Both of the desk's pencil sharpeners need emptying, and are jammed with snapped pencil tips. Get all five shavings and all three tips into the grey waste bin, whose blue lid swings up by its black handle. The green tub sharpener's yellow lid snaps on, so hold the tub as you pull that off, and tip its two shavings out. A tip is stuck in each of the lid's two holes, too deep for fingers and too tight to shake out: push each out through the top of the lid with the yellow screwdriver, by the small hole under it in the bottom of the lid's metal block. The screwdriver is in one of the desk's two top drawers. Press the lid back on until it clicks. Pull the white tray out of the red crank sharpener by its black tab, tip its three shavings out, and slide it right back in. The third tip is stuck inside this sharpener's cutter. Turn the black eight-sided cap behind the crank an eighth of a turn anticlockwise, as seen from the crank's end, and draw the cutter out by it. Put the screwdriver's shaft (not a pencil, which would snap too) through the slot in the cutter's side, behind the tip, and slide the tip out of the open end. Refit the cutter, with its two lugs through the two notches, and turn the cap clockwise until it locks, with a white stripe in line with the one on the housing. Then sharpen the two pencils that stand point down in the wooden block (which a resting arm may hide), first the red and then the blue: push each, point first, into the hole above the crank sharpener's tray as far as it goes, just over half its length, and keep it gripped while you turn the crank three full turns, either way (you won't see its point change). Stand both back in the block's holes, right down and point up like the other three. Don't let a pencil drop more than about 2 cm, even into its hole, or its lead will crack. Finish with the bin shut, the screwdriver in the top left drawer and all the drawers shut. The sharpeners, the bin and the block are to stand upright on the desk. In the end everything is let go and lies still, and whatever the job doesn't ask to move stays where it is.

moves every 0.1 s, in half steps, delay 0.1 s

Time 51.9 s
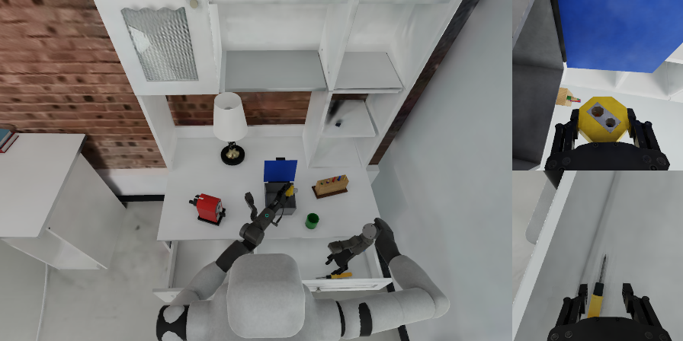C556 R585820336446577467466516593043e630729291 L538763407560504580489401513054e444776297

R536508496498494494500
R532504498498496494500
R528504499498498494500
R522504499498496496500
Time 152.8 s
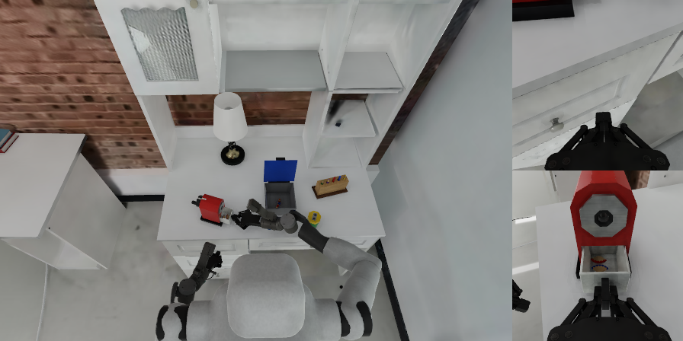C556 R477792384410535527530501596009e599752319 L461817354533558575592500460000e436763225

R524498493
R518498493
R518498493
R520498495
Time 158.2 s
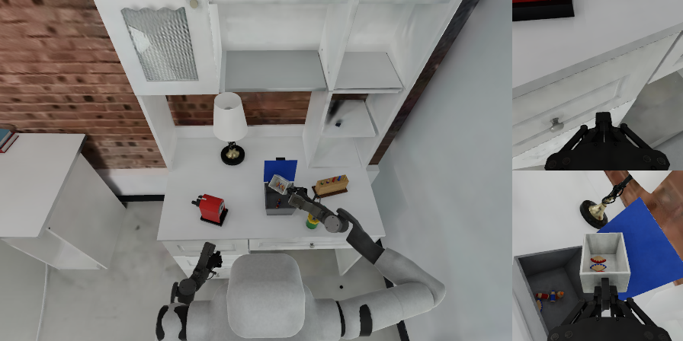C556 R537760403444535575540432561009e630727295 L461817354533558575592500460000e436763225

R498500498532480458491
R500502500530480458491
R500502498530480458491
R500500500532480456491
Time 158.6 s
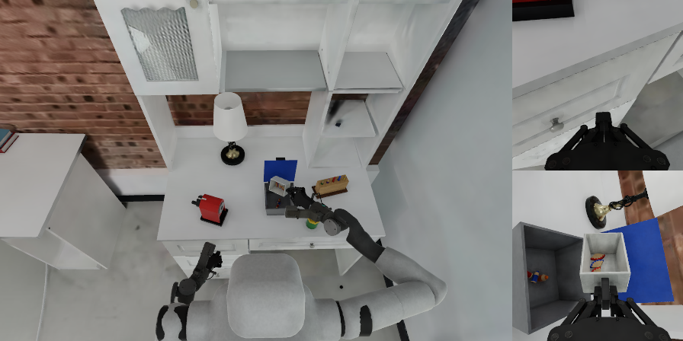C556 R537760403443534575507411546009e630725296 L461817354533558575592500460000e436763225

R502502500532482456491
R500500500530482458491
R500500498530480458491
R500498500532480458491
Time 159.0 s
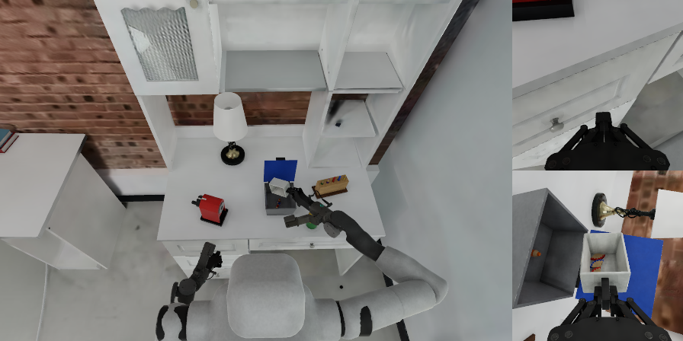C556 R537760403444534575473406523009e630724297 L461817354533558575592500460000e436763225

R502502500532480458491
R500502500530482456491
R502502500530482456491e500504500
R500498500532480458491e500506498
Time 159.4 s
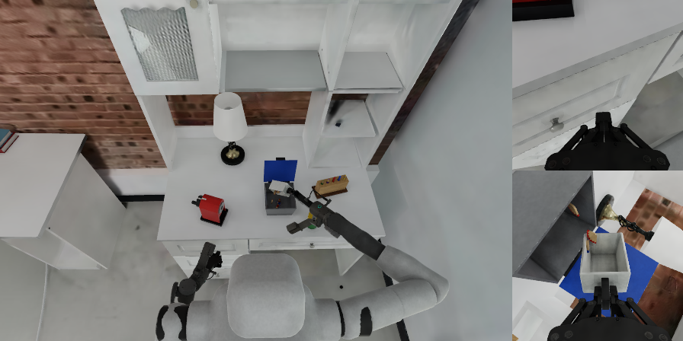C556 R537760403444535575443418495009e630722297 L461817354533558575592500460000e436763225

R498500500532480460491
R498500500530482458491
R500502500530482458491
R498498500532480458491
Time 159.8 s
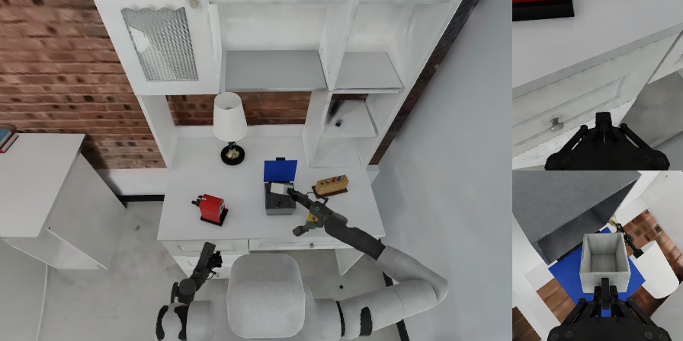C556 R537760403444535575424443469009e630723297 L461817354533558575592500460000e436763225

R498500498532480458491
R500498500519490477491
R500500500504498494491
hold
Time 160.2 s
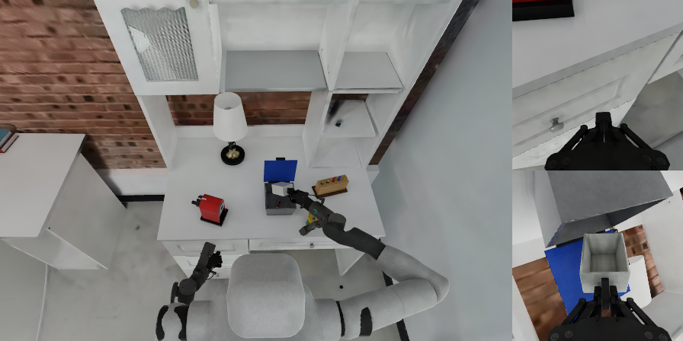C556 R537761403444535575418467453009e630722297 L461817354533558575592500460000e436763225

hold
hold
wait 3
R500498500474516535491
R500498500447532571491
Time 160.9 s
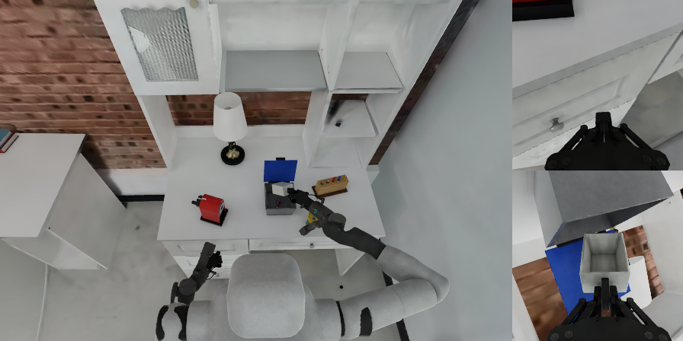C556 R537761403444535575418462457009e630722297 L461817354533558575592500460000e436763225

R500500500440538581491
R502502502440538581491
R502502502440538581491
R502500502440538581491
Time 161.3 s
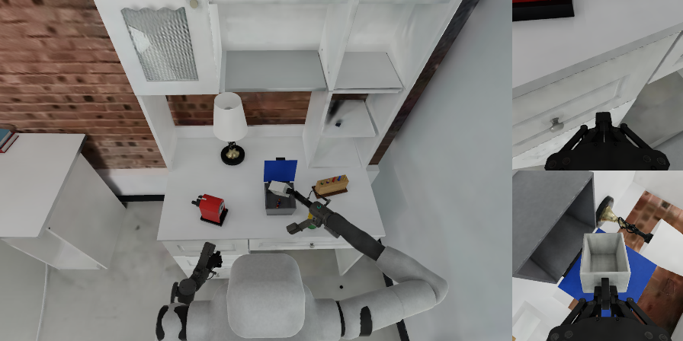C556 R537760402443535575452413504009e630724296 L461817354533558575592500460000e436763225

R502500502440538581491
R502498504440538581491e495530488
R502498504440538581491e493534488
R502498502442538581491
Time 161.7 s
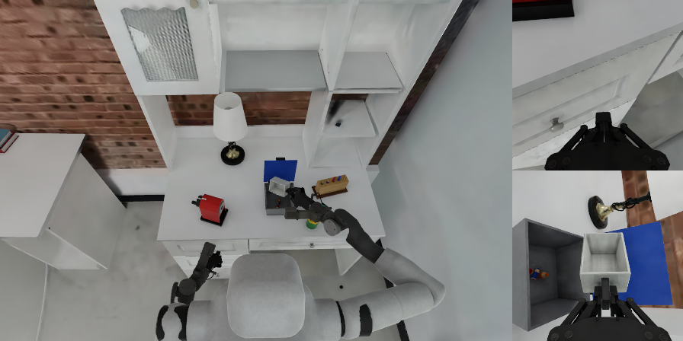C556 R537760402443535574515415551009e629728295 L461817354533558575592500460000e436763225

R478508491458518550491
R451518478475496523491
R459512482488492511491
R461516482488494511491
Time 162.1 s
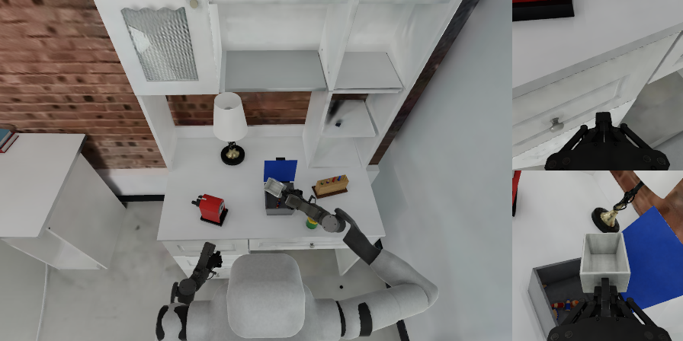C556 R531762400439536570544442568009e627733296 L461817354533558575592500460000e436763225

R449522472485492513491
R444524469485490513491
R446526469485490511491
R444530467483490513491e478538507
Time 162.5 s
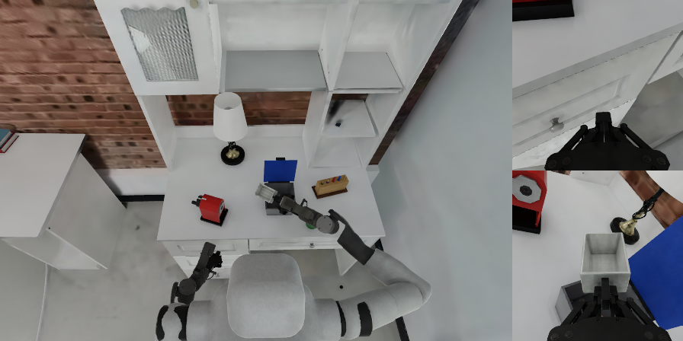C556 R521765395432537563544452576009e625737298 L461817354533558575592500460000e436763225

R448530466485492511491e478538503
R452530470485494511491
R448532468483492513491
R450534468483490513491
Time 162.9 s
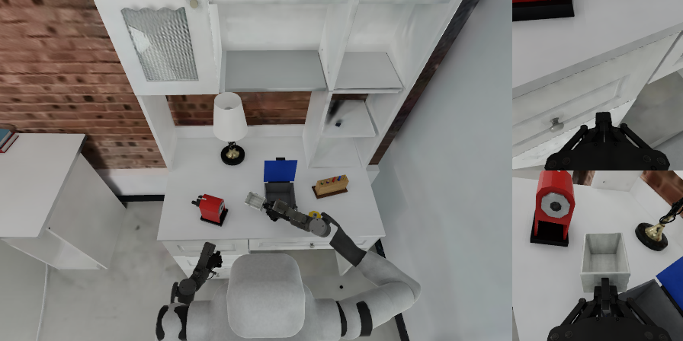C556 R510771388425538554542465583009e620744299 L461817354533558575592500460000e436763225

R451538472483490511491
R449542474483490511491
R451540474483492511491
R459540482483492511491
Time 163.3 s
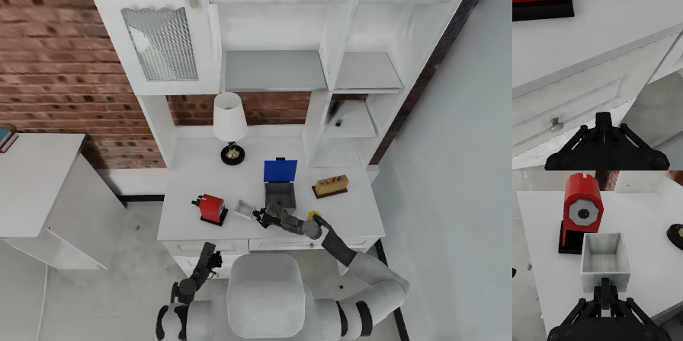C556 R500778382418538544538478590009e615749302 L461817354533558575592500460000e436763225

R463538490485492511491
R472536495486494509491
R478528497488494507491
R484524501490496504491
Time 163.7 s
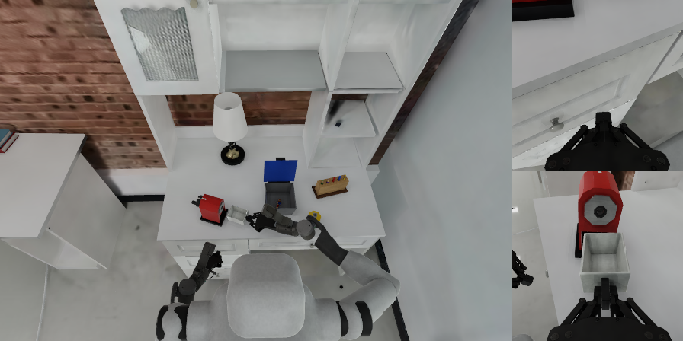C556 R493784380414536535534491594009e610754304 L461817354533558575592500460000e436763225

R488518505492496504491
R490516506494496504491
R492514506496498504491e484514503
R492512506496498504491e484514501
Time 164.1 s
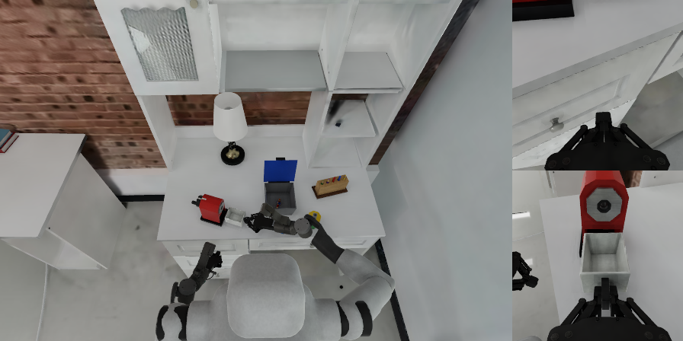C556 R490788380412535530531496595009e607756306 L461817354533558575592500460000e436763225

R492512504494498504491
R494514506494498502491
R496510504
R498502504
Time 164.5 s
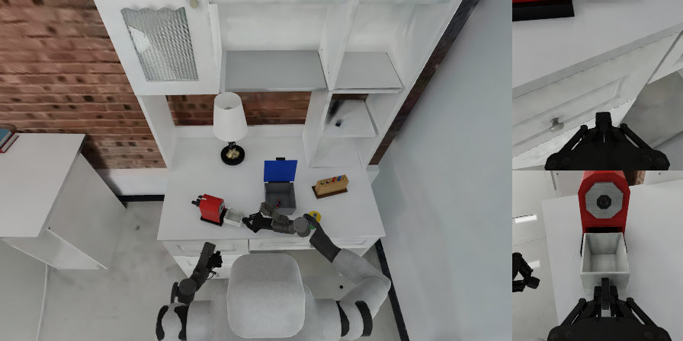C556 R489790381410535528530500596009e605757306 L461817354533558575592500460000e436763225

hold
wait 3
R492502502
R482504507
R476504507
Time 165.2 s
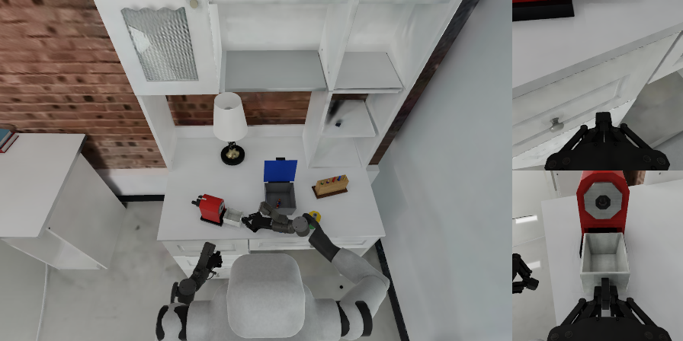C556 R487791381410534527529501596009e603758307 L461817354533558575592500460000e436763225

R476504509
R476502509
R476502509
R470500509
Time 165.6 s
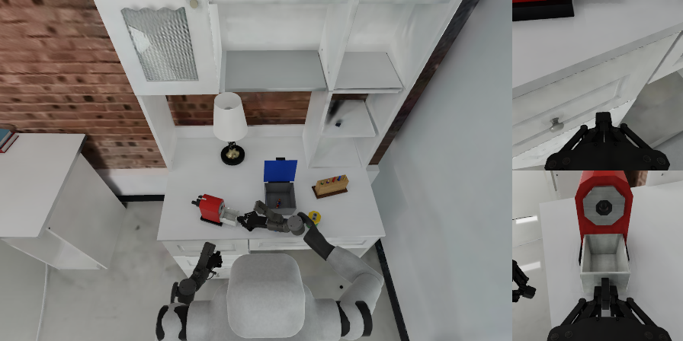C556 R482791383410535527529501596009e599759310 L461817354533558575592500460000e436763225

R465500512
R461500514
R459500514
R461500514500500500514
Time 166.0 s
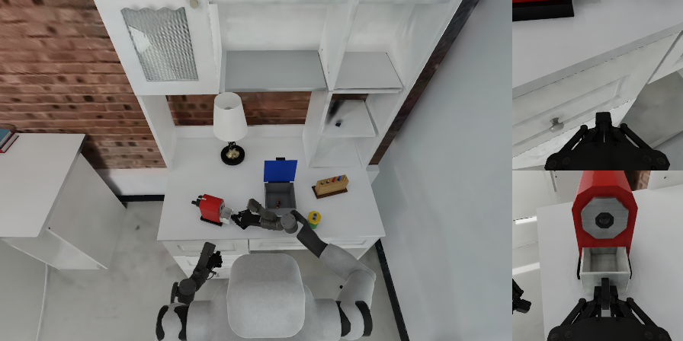C556 R475791385410534527529501596009e594761313 L461817354533558575592500460000e436763225

R467500512500500500508
R474500509500500500506
R480504507
R484504507
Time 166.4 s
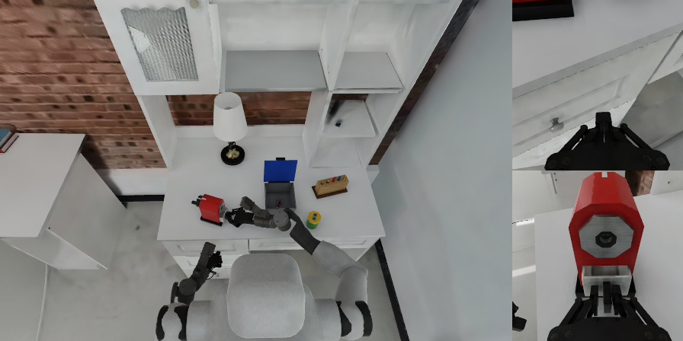C556 R469790387410534527529501596017e588761316 L461817354533558575592500460000e436763225

R486504507
R488504507e484508499
R488504505e484508499
R486504505
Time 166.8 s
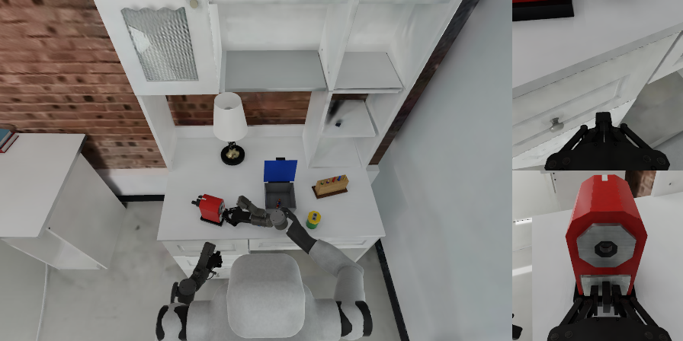C556 R465791388410534527529500596017e585762317 L461817354533558575592500460000e436763225

R490506504
R496502502
hold
hold
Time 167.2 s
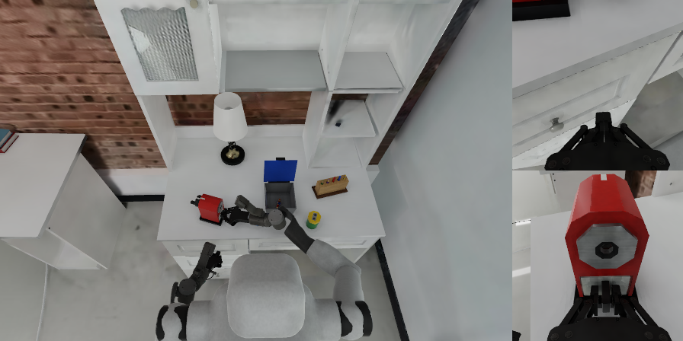C556 R464791389410534527529501596016e584762317 L461817354533558575592500460000e436763225

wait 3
R516486495500500500511
R532468490500500500511
R541456488500500500508
R543452486
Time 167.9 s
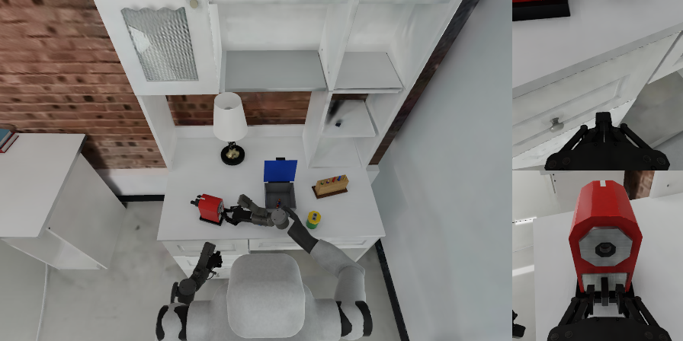C556 R468787388410535527529501596026e587761316 L461817354533558575592500460000e436763225

R548456490500502500500 L514472497504512494500
R550460494500504500500 L530446497507526488500
R532476496 L518456501508518494500
R536484506498508500490 L517458513508514498500
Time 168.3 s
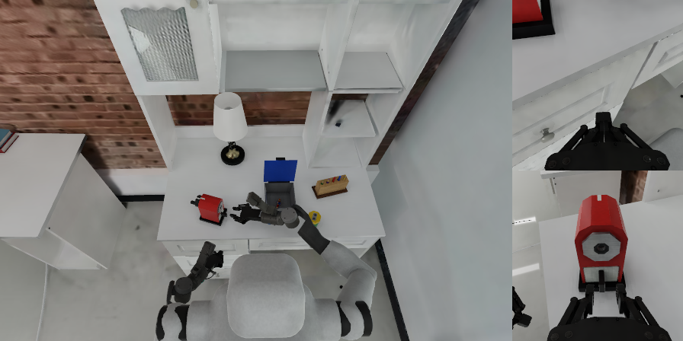C556 R477779386411535529531501595027e596759313 L465811353543554572587496451000e432762226

R551486514496512498490 L529446523508518496500
R557486517498512496493 L531438527510520496500
R559484517498512496500 L528442535510516498500
R565486519496514496500e525498473 L530444541508514500500
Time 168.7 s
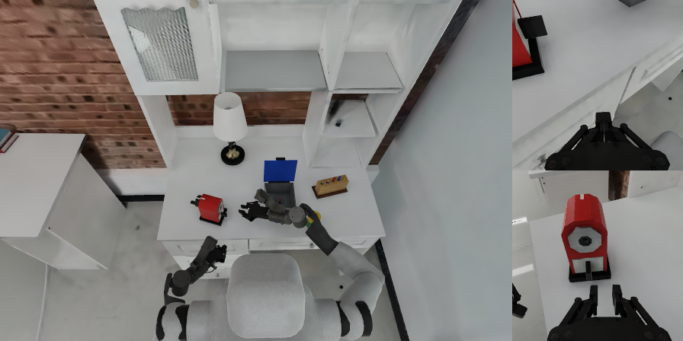C556 R487776388414537534538502593018e601757310 L470802357553549569581497441000e427764231

R569486523496516496500e525500471 L534442546508514500500
R543490514498512498500 L526458531506510500500
R545490514498512498500 L524462533504508502500
R557490515496512498500 L528458543504508502500
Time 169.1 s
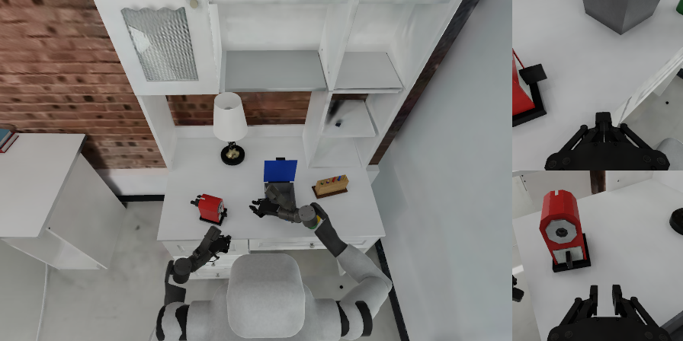C556 R498774392418540541546503589018e606756306 L475793364558547567576499435000e424769241

R573490524496516496500 L533446554506510504500
R547494516498512498500 L522464535504506504500
R547494514498510498500 L522464537504506504500
R557494515496514496500 L526462545504506504500
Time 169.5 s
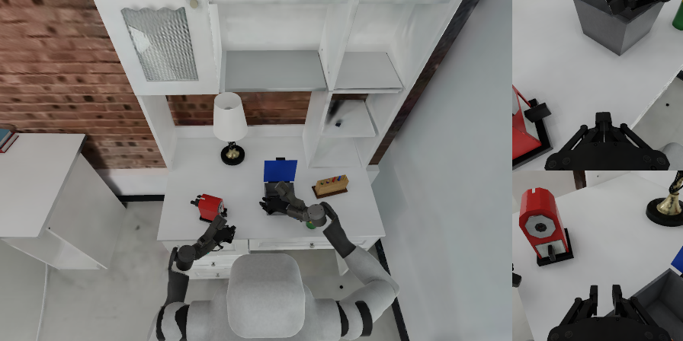C556 R509773396423543547554504584018e610754303 L480785371560547565572502431000e422773253

R573492522496518494500 L531450555506508506500
R545494512496510498500 L522466535504506504500
R547496514498510498500 L520464537502504504500
R559498517496514496500 L524464547500504506500
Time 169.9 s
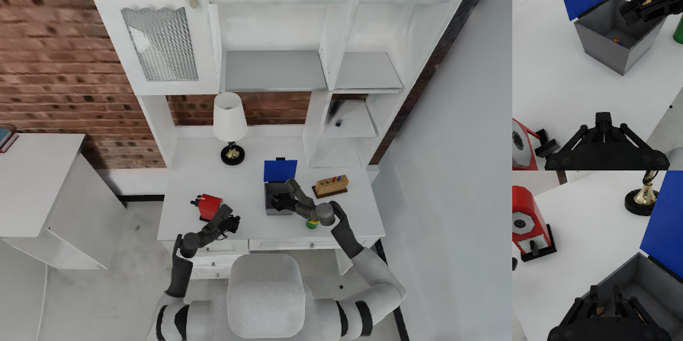C556 R520771399429546553562505579018e614752300 L485779380561548563570505429000e422775266

R573496520496518494500e513496479 L531450557504504508500
R545494512498510498500e505502486 L522464537504504506500
R547496514498510498500 L522464537504504504500
R561498517496514496500 L524462547500504506500
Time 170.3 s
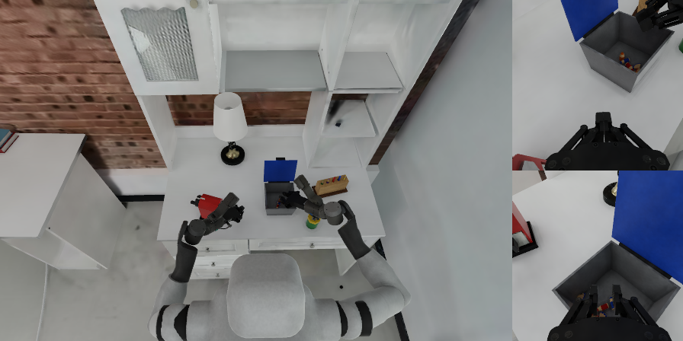C556 R531770402435549558568505573018e616751297 L489772388560550562568509427000e422774281

R575498522496518496500 L531450555502504508500
R549500514496512498500 L522462537502502506500
R549502514496512496500 L522464535502502506500
R561500517496514496500 L526460545500504508500
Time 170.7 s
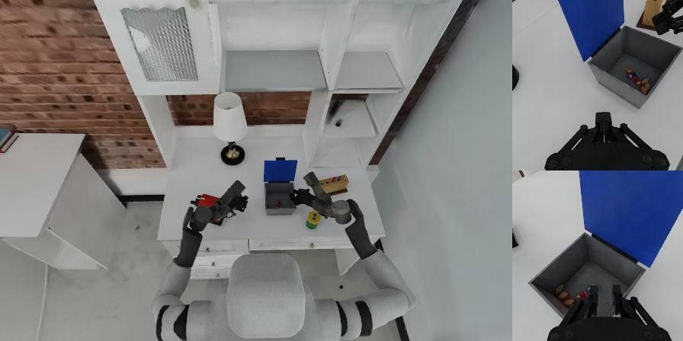C556 R542770405442552562575505566018e619749295 L493765396559552562566513426000e423771295

R575498522496518496500 L533448554502504508500
R551500514496512498500 L522462537502502506500
R549500514496512496500 L522464533502504506500
R561502517496516496500 L524458543500504508500
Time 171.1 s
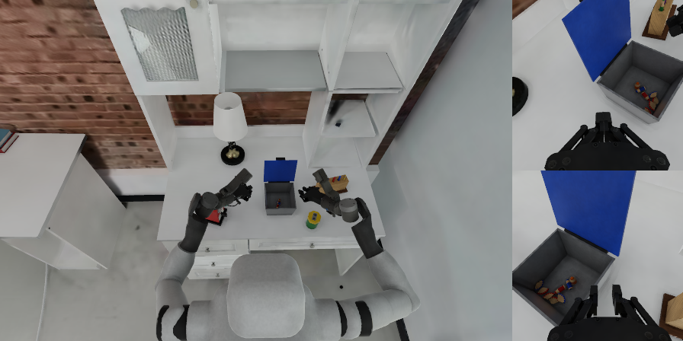C556 R553770409449555566581505558018e620747294 L497758405557555561564516425000e426765308

R575498520496518496500 L529446553500502510500
R549500512498512498500 L522462533500502508500
R551500514498512496500 L522460531502502508500
R561502515496514496500 L526454539500502510500
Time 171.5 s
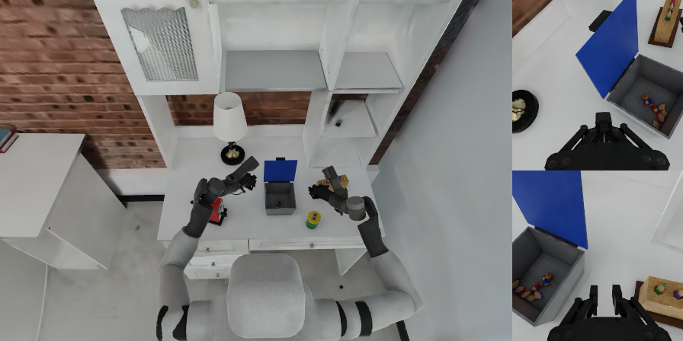C556 R564769412457558569586504550018e622746293 L501750413554559560562520424000e428756320

R577498520496518496500 L532442546500504510500
R549496514498512498500 L522460531500502506500
R549496514498512498500 L517462525500502506500
R559498515496514496500 L519462527498502508500
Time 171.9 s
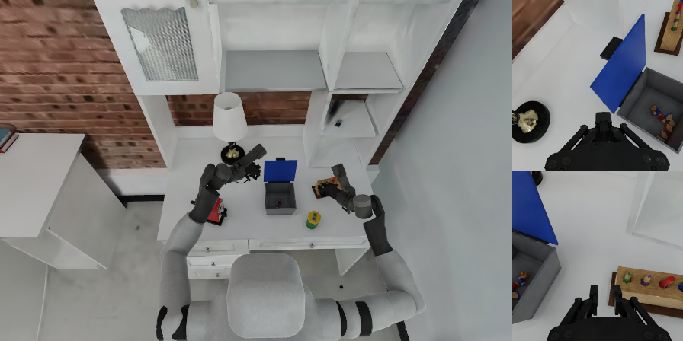C556 R575770414465561572591503542018e623745293 L506742420552562559560523423000e431746329

R567496519496516496500 L521454529500502508500
R551494516498512498500 L517464521500502506500
R541496512498510498500 L509480512
R536498508498508498500e510482502 L504492504
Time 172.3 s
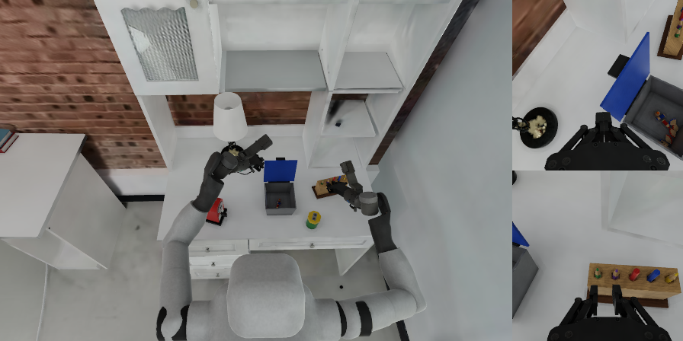C556 R586769417473563573594502533018e623743293 L508736424550564558558525422000e434738335

R530496507500508498500e512478499 L504498500
R526498507500506498500 L504500498
R518500505498504500500 L504498498
R518500505 L504498498
